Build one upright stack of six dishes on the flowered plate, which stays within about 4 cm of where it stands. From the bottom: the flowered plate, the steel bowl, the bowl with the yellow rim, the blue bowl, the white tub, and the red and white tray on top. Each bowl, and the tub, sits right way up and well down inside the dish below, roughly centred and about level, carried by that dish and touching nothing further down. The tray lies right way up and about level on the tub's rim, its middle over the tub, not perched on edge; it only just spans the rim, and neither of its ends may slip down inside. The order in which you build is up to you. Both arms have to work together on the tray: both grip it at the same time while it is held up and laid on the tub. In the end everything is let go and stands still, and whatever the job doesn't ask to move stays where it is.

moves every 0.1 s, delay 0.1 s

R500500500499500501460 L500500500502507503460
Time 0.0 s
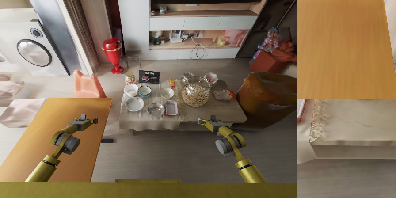C549 R606698378500566575600501499085e612642235 L399699381500567574600504497085e390642239 E500548

R501497502499500503460 L502500500505514507460
R501497502499500503460e527496505 L501501499505516508460
R501497502499500503473e533495507 L501503498505516507473
R502496502499499502493 L500501499505516508493
R502496502499499502500 L500501498505516508500
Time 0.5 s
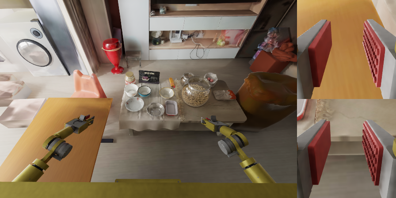C549 R606699377497568573600506499027e621641237 L400698382512560579595517473027e375638237 E500548

R501497502499500503500e524494507 L500501499505516508500
R501497502499500503500e527492507 L500502499505515508500
R503497502 L501501499503508504500
R501496502
R500496502
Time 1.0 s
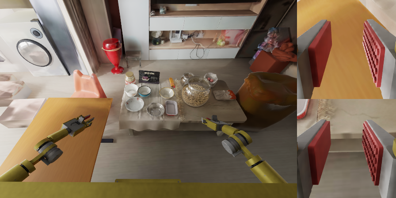C549 R607699377494569572600509500027e629639239 L399699381523556579584530455027e360631239 E500548

R500497502
hold
hold
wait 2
R477516483497498505500e495502490
R420551439490494517500e482506467
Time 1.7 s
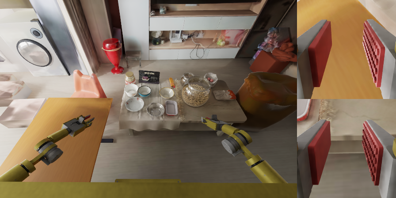C549 R604699377492569572599511501027e628639238 L400699381523556579584530454027e360632239 E500548

R364573388482492530500e468507443
R411545422487496520500e478503462
R410530415487498520500e476499458
R381522391484499529500e469495446
R408510412486500523500e475493457
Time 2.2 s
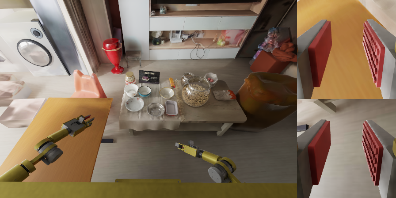C549 R548722331454572552585553500027e617641218 L400699381523556579584530454027e360632239 E500548

R467502464494501509500e490496483
R494500493
R500500500
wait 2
B504499499
B509497499
B514496500
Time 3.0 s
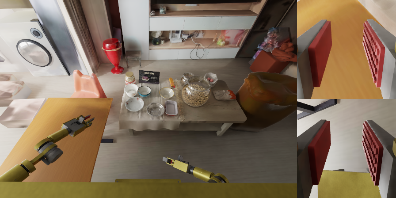C549 R532724315444569546576565495027e611639208 L400699381523556579584530454027e360632239 E500548

B517494500
B518494500
B518493500
B518493500
B518493499
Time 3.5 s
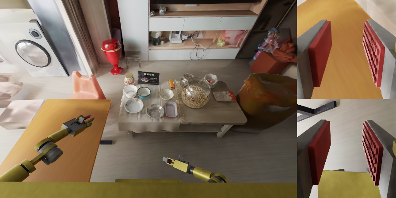C549 R528725316444569546576565495027e607639209 L396699382523556579584530454027e356632240 E500548

B518494499
B518494500
B518494500
B518493500
B518493500
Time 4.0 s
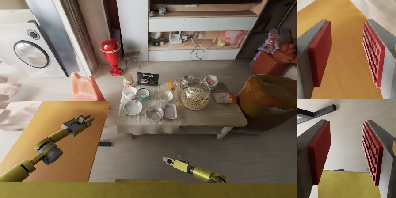C548 R531724317444569546576565494027e609639210 L399699383523556579584530454027e359632241 E500548

B518493499
B518494499
B518494500
B518494500
B518494500
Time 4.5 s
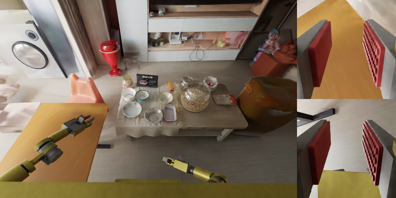C549 R526724320444569546576565495027e605639213 L394699386523556579584530454027e354632244 E500548

B518493500
B518493500
B518493500
B518494499
B518494499
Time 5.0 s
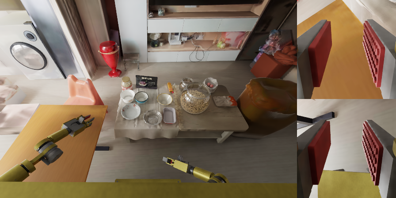C549 R528729316445569546576565494027e606644209 L396704383524556579584530454027e355636241 E500548

B518494499
B518493500
B518493500
B518493500
B518494500
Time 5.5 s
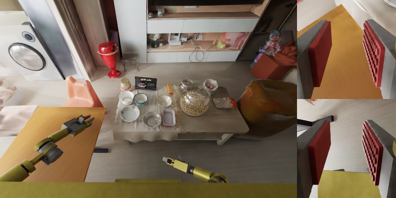C549 R530724316444569545576565495027e610639210 L397699381522556579584530455027e359631238 E500548

B518494499
B518494499
B518494500
B518493500
B518493499
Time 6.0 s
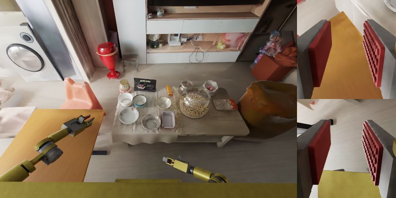C549 R529724316445569546576565494027e608639209 L397699382523556579584530454027e357632241 E500548

B518493499
B518493500
B518494500
B518494499
B518494499
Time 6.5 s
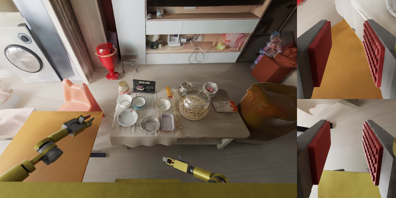C549 R529727315444569545576565495027e608642209 L396702381523556579584530455027e357635238 E500548

B518494500
B518493500
B518493499
B518493499
B518494500
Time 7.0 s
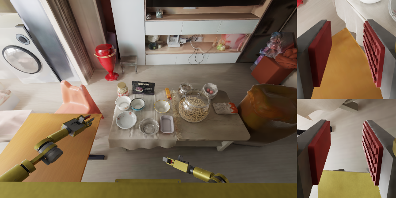C548 R529723316444569545576565495027e608638209 L397698382523556579584530455027e357630239 E500548

B518494500
B518494500
B518493500
B518493499
B518493499
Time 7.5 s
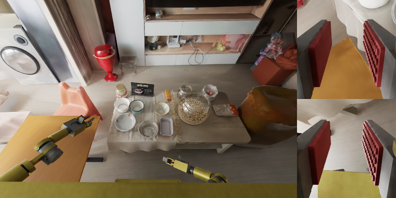C549 R527727315444569545576565495027e606642209 L394702381523556579584530455027e356635238 E500548

B518494500
B518494500
B518494499
B518494499
B518493500
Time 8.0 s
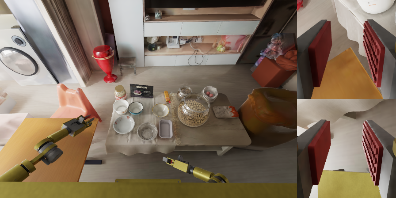C549 R530728315445569546576565494027e608643207 L398703382524556579583530454027e357635240 E500548

B518493500
B518493499
B518494499
B518494500
B518494500
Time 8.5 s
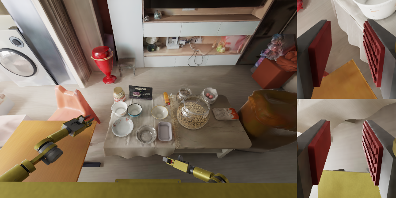C549 R531726315444569545576565495027e611641208 L399701380523556579584530455027e360634238 E500548

B518493499
B518493499
B518493500
B518494500
B518494500
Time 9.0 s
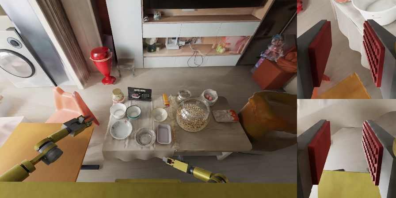C548 R530727316444569545576565495027e609641210 L397701381522556579584530455027e358634239 E500548

B518494499
B518493499
B518493500
B518493500
B518494500
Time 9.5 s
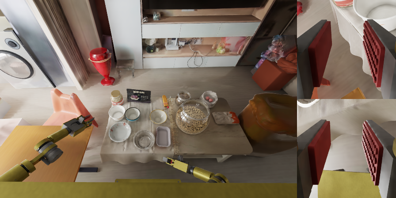C549 R531725317444569545576565495027e610640210 L398700383523556579584530455027e359632240 E500548

B518494500
B518494499
B518494499
B518493499
B518493500
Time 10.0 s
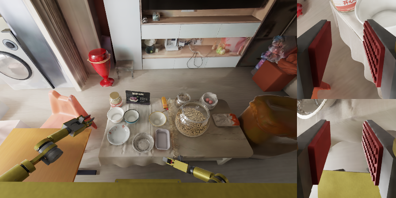C549 R529727316444569545576565495027e608641209 L396701381523556579584530455027e357634239 E500548

B518493500
B518494499
B518494500
B518494500
B518493499
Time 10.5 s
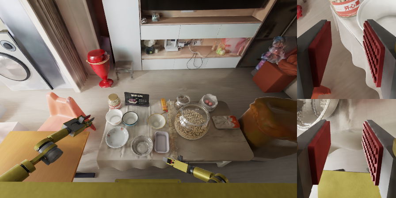C548 R532723319444569545576565495027e611638213 L399698384522556579584530455027e360631242 E500548

B518493499
B518493500
B518494500
B518494499
B518494499
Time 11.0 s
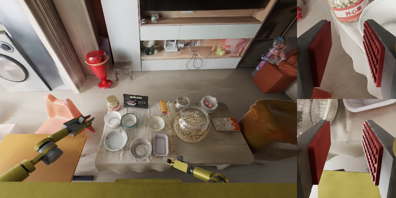C548 R529725316445569546576565494027e607640209 L397700383523556579584530454027e357633241 E500548

B518494500
B518493500
B518493499
B518493499
B518494500
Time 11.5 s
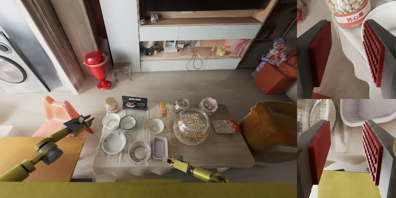C549 R531728318444569545576565495027e610643212 L398703384523556579584530455027e359636241 E500548

B518494500
B518494499
B518493499
B518493500
B518493500
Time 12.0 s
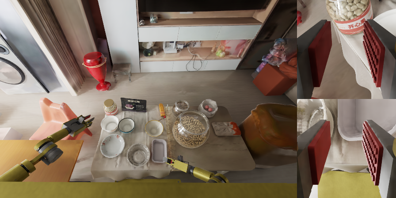C549 R531725316443569544576565496027e611640211 L397700380521556580585530456027e360633237 E500548

B518494499
B518494500
B518494500
B518493499
B513495499
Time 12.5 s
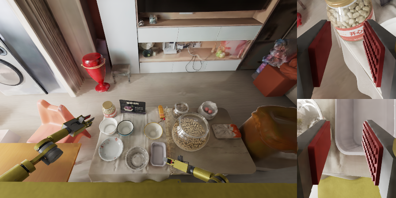C548 R529724316444569545576565495027e609639209 L396699381522556579584530455027e358632238 E500548

B509496500
hold
hold
hold
hold
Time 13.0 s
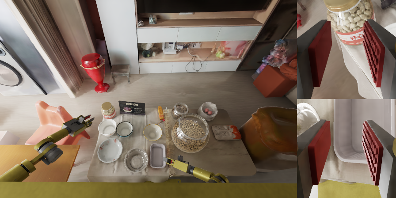C548 R529725315444569546576565495027e608640208 L397700381523556579584530454027e357632239 E500548

L503503497500502502500e499499500
L512510490501507505500e499500497
L523519479502513509500e501501493
L534528468502518513500e502501489
L544534457503523516500e502502487
L552536446505527517500e502501484
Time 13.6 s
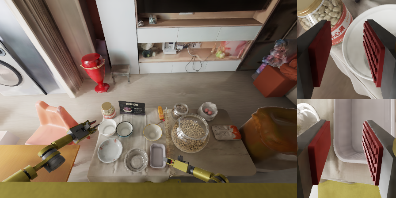C548 R529725315444569546576565495027e608640208 L409709371532558575564545438027e357633236 E500548

L559538435506530517500e502501483
L562536426507532516500e503501482
L563533419508533513500e503501481
L561528417508532511500e503500482
L557522417508530509500e503500484
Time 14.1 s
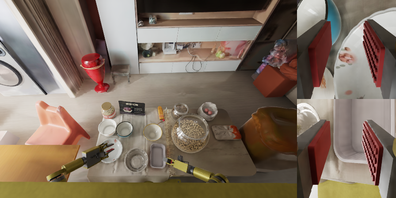C548 R529725315444569546576565495027e608640208 L442727333554561558503567426027e359633227 E500548

L551514422508527506500e502499485
L540509433507522504500e502499487
L529505449505516502500e502499491
L516503469503509500500e501499495
L506501489501503500500e500500498
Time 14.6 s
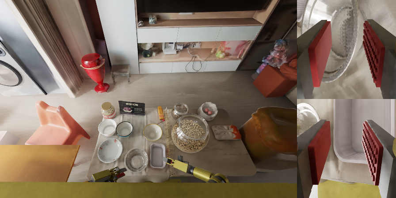C548 R529725315444569546576565495027e608640208 L464733298570560540468575443027e360633220 E500548

L501501498
hold
hold
hold
L503504502
L506507504
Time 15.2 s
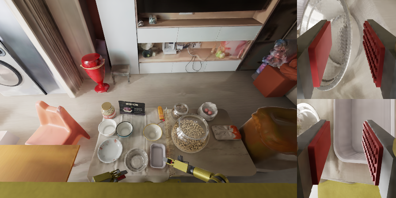C548 R529725315444569546576565495027e608640208 L465734296570560539467575443027e361633220 E500548

L508508504
L508508504
L507508505
L507509505
L506508506
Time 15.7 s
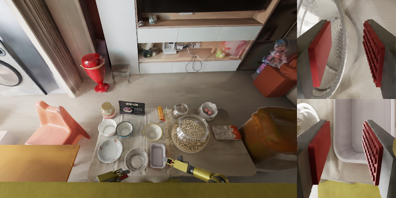C548 R529725315444569546576565495027e608640208 L468738298570560539467575443027e365636222 E500548

L505508508
L505508508
L505507508
L505507509
L505507509
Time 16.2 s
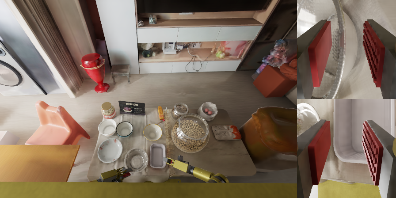C548 R529725315444569546576565495027e608640208 L471743302570560539467575443027e370638226 E500548

L503504505500500500473
L501501501500500500473
L500500500500500500484
L500500500500500500495
L499500500500500500495
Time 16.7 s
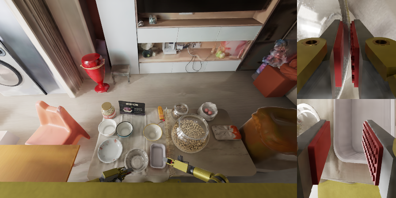C548 R529725315444569546576565495027e608640208 L473744304570560539467575443005e372639228 E500548

L499500500500500500495
L496490501
L491479503500499500495
L478474508500497500495
L466472512500495500496
L466472512500495500496
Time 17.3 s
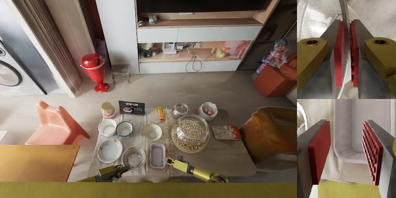C548 R529725315444569546576565495027e608640208 L466735307569560541469576442005e364636227 E500548

L466475511500495500496
L475481508500496500496
L483487505
L491494503
L498499501
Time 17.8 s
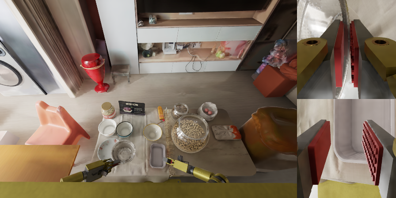C548 R529725315444569546576565495027e608640208 L452725312566560546473575440005e352629224 E500548

Le502501496
hold
hold
hold
hold
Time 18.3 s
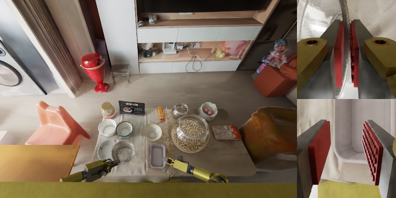C548 R529725315444569546576565495027e608640208 L452724312566560545473575440005e352628224 E500548

L484505506500497500496e502500494
L449514521500491500496e500497491
L423519529500487500496e497495492
L434513523500489501496e497496494
L471505509500496501496e499498497
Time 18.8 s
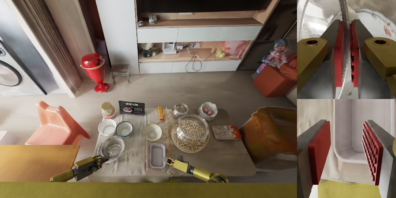C548 R529725315444569546576565495027e608640208 L430729321559559554482576437005e351627221 E500548

L495501501
hold
hold
hold
L500506499
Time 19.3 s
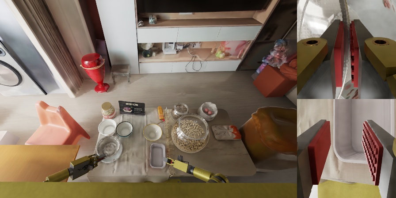C548 R529725315444569546576565495027e608640208 L426730322558560555483576437005e351627221 E500548

L500511499
L499513500
L500512500
L500512500
L500512500
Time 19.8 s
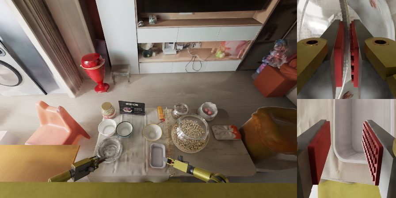C548 R529725315444569546576565495027e608640208 L426736321558560555483575436005e355630222 E500548

L499512500
L499512500
L500510500
L501508501
L500505500500500500514
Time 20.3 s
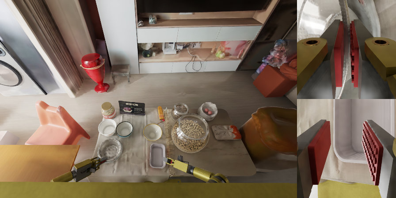C548 R529725315444569546576565495027e608640208 L426742321559559555482576437005e359632223 E500548

L500501500500500500509
L500500499499500500507
hold
hold
hold
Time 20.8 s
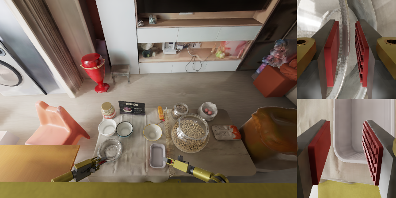C548 R529725315444569546576565495027e608640208 L426743321558560555482575437013e358632224 E500548

L498493493
L496487485
L507479489497500501500
L517475495493500502500
L527473503490500502508
L534470512488500503508
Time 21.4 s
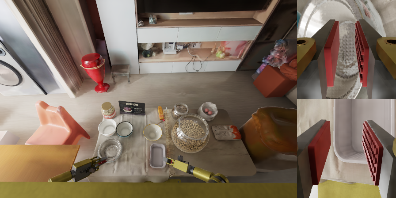C548 R529725315444569546576565495027e608640208 L430733318556565551482570431014e350627224 E500548

L533472513490502503510
L531473513491502502506
L522479513494501502506
L516486506496501501500
L507492505
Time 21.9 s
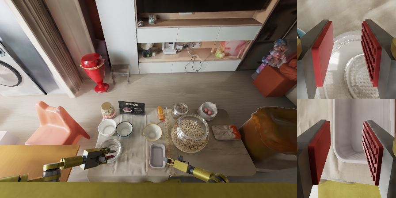C548 R529725315444569546576565495027e608640208 L444721324553575538479556420024e341619251 E500548

L503498500e502502499
Le502502496
hold
hold
hold
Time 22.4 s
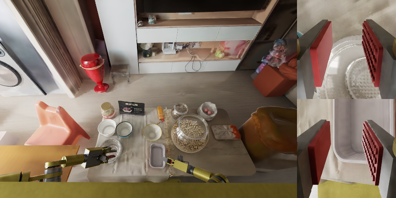C548 R529725315444569546576565495027e608640208 L445720324553576537479555419025e342620254 E500548

L502502504e503502503
L509508513501500501500e513511504
L518514523502499501500e526521505
L530517531503497500500e539528507
L540518536503497501500e551532510
L550519535e562531513
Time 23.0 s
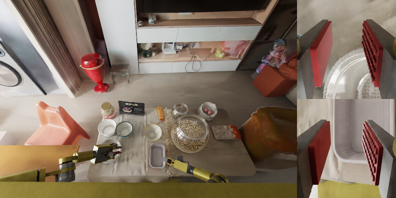C548 R529725315444569546576565495027e608640208 L455727334551576541480557420025e355628257 E500548

L562514533499498499500e570526516
L567510527e572518518
L574503519498501499500e572511518
L570497512497503499500e566503517
L566493506497502498500e557499514
